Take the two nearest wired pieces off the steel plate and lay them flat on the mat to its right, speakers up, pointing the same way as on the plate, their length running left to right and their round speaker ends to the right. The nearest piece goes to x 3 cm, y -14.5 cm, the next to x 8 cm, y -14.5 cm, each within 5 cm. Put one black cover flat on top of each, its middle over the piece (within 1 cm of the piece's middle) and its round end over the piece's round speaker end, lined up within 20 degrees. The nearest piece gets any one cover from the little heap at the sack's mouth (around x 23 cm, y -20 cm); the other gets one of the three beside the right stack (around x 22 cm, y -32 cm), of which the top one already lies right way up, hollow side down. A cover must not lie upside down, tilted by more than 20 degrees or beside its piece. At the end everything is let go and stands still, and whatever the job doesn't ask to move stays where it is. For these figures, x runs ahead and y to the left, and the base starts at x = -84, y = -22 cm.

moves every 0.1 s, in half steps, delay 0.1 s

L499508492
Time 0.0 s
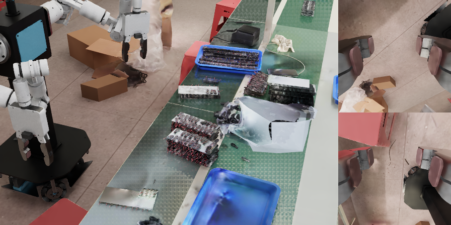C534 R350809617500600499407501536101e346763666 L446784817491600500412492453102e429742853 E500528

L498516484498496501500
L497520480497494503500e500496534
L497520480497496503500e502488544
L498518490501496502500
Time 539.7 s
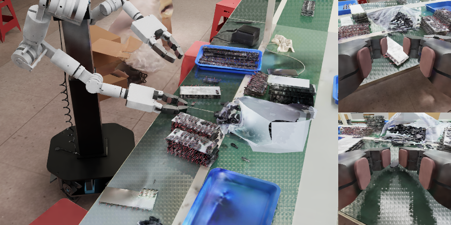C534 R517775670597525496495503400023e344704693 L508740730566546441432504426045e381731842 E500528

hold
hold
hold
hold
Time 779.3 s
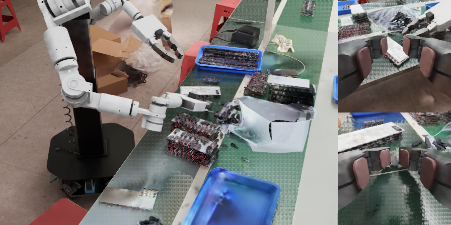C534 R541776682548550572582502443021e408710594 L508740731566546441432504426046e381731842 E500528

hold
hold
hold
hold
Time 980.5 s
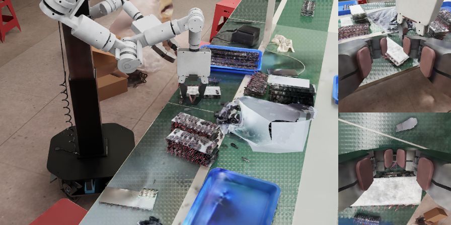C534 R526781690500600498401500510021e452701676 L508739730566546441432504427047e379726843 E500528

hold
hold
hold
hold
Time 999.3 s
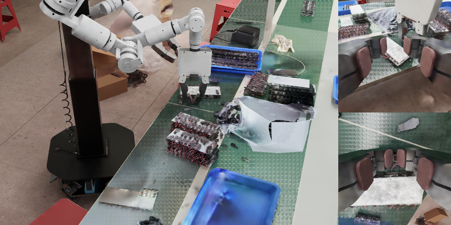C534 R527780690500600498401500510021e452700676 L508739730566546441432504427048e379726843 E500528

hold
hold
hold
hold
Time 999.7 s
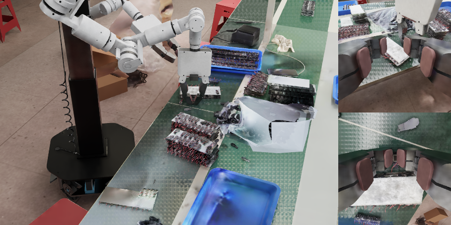C534 R527780690500600498401500510021e452700676 L508739730566546441432504427048e379726843 E500528

hold
hold
hold
hold
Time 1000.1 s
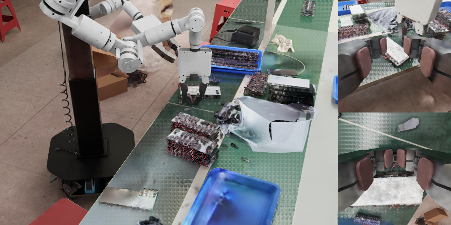C534 R527780690500600498401500510021e452700676 L508739730566546441432504427047e379726843 E500528

hold
hold
hold
hold
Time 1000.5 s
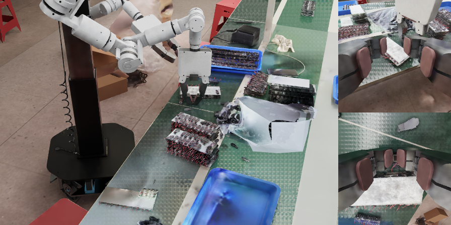C534 R527780690500600498401500510021e452700676 L508739730566546441432504427047e379726843 E500528

hold
hold
hold
hold
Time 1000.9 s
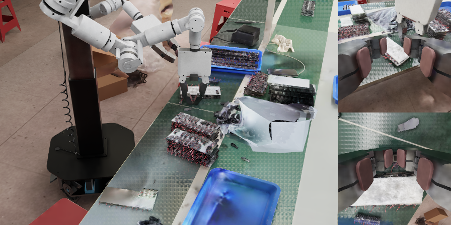C534 R527780690500600498401500510021e452700676 L508739730566546441432504427047e379726843 E500528

hold
hold
hold
hold
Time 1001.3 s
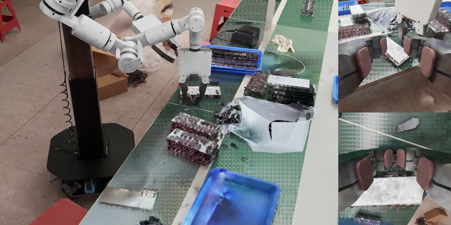C534 R527780690500600498401500510021e452700676 L508739730566546441432504427048e379726843 E500528

hold
hold
hold
hold
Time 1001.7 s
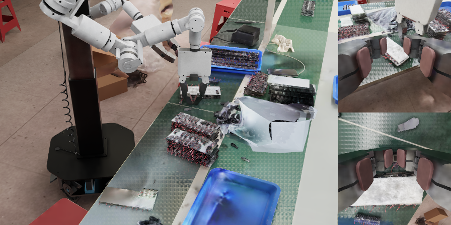C534 R527780690500600498401500510021e452700676 L508739730566546441432504427046e379726843 E500528

hold
hold
hold
R502500498500506500500
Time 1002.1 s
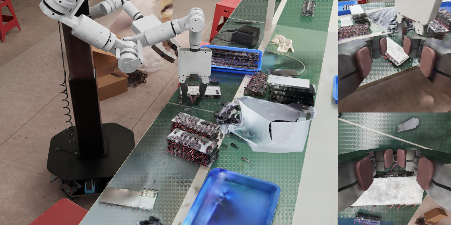C534 R527780690500600498401500510021e452700676 L508739730566546441432504427046e379726843 E500528

R504500497500512500500
R502500496500512500500
R502500496500510500500
R504500497500510500500
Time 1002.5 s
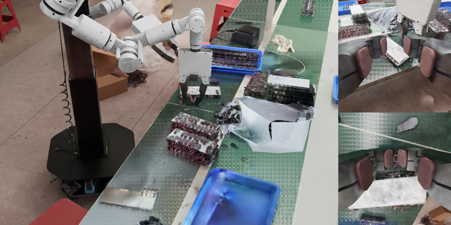C534 R527781689499600498402500517021e453700677 L508739730566546441432504426046e379726843 E500528

R504500497500510500500
R502498498500508500500
R502498498500508500500
R504500497500510498500
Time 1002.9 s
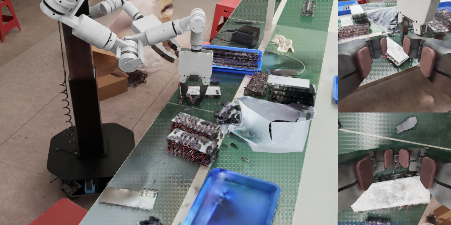C534 R528781689499600498403500524021e453699677 L508739730566546441432504426046e379726843 E500528

R502500496500510500500
R502498498500508500500
R504500499500508500500
R502500498500510500500
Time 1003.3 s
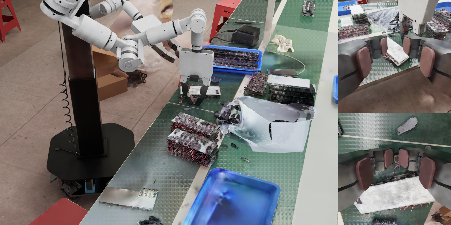C534 R529781688500600498405500530022e454699677 L508739730566546441432504426046e379726843 E500528

R502500496500510500500
R502500496500508500500e503500490
Re503500490
hold
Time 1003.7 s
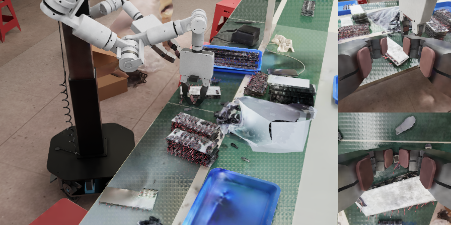C534 R529781687499600498407500537021e454699676 L508739730566546441432504426045e379726843 E500528

hold
hold
hold
hold
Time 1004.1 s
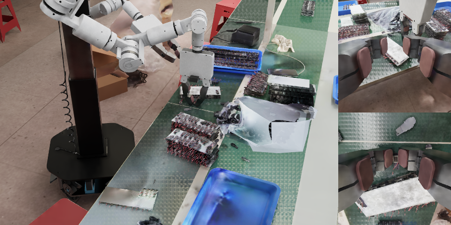C534 R529781687499600498407500537021e454699676 L508739730566546441432504426045e379726843 E500528

hold
hold
hold
hold
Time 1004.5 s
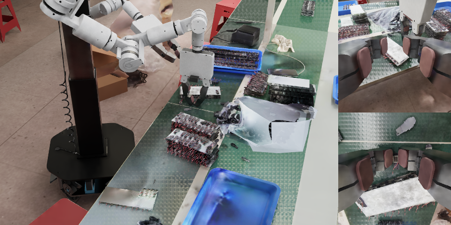C534 R529781687499600498407500537021e454699676 L508739730566546441432504426045e379726843 E500528

hold
hold
hold
hold
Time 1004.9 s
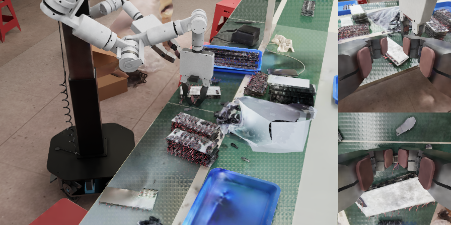C534 R529781687499600498407500537021e454699676 L508739730566546441432504426045e379726843 E500528

hold
hold
hold
hold
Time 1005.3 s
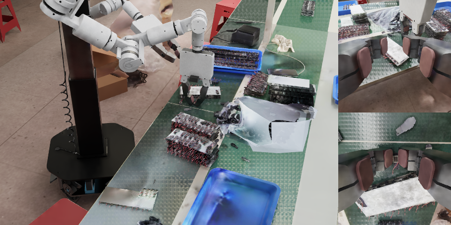C534 R529781687499600498407500537021e454699676 L508739730566546441432504426046e379726843 E500528

hold
hold
hold
hold
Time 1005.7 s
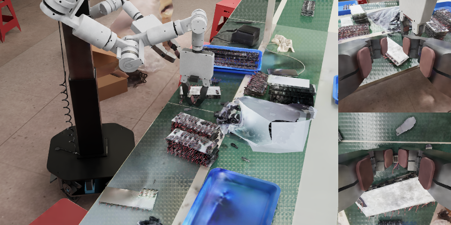C534 R529781687499600498407500537021e454699676 L508739730566546441432504426046e379726843 E500528

hold
hold
hold
hold
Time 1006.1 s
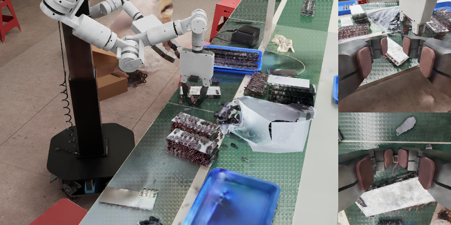C534 R529781687499600498407500537021e454699676 L508739730566546441432504426046e379726843 E500528

hold
hold
hold
hold
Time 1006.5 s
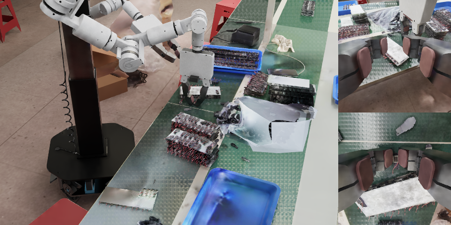C534 R529781687499600498407500537021e454699676 L508739730566546441432504426046e379726843 E500528

hold
hold
hold
hold
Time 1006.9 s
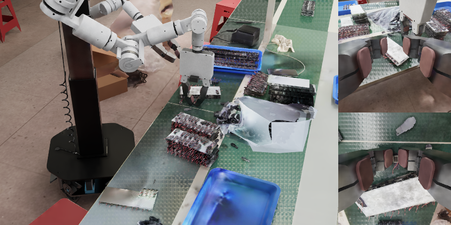C534 R529781687499600498407500537021e454699676 L508739730566546441432504426045e379726843 E500528

hold
hold
hold
hold
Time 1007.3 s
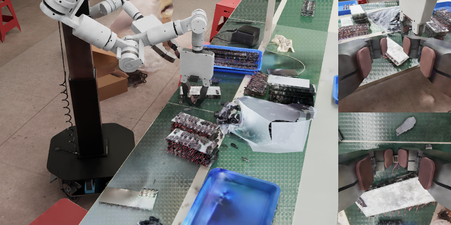C534 R529781687499600498407500537021e454699676 L508739730566546441432504426047e379726843 E500528

hold
hold
hold
hold
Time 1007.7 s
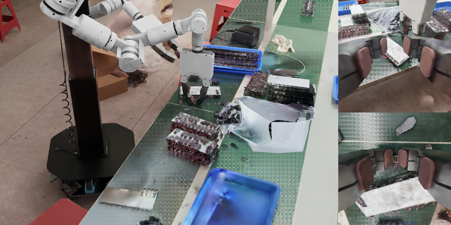C534 R529781687499600498407500537021e454699676 L508739730566546441432504426047e379726843 E500528

hold
hold
hold
hold
